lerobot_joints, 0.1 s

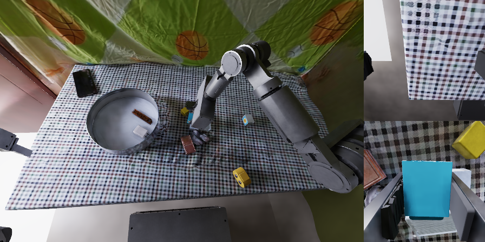R joints 152 -94 -108 -39 15 96 -43, 547 -51 59, 5 17 -98, 97 -26 0, 32. L joints 56 73 -87 -105 -13 141 -21, 412 535 104, -2 1 -100, 1 -100 -1, 96. Camera 265 51 580, 46 -9 -88, -6 -100 7
{"right_j1.pos": 152.4, "right_j2.pos": -94.2, "right_j3.pos": -107.7, "right_j4.pos": -38.6, "right_j5.pos": 14.5, "right_j6.pos": 96.3, "right_j7.pos": -43.3, "right_grip.pos": 33, "left_j1.pos": 56.3, "left_j2.pos": 73.2, "left_j3.pos": -86.6, "left_j4.pos": -105.3, "left_j5.pos": -13.1, "left_j6.pos": 141.1, "left_j7.pos": -21.0, "left_grip.pos": 100}

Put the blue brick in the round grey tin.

{"right_j1.pos": 152.1, "right_j2.pos": -94.4, "right_j3.pos": -107.1, "right_j4.pos": -38.9, "right_j5.pos": 14.1, "right_j6.pos": 96.4, "right_j7.pos": -43.5, "right_grip.pos": 29, "left_j1.pos": 56.3, "left_j2.pos": 73.2, "left_j3.pos": -86.6, "left_j4.pos": -105.3, "left_j5.pos": -13.1, "left_j6.pos": 141.1, "left_j7.pos": -21.0, "left_grip.pos": 100}
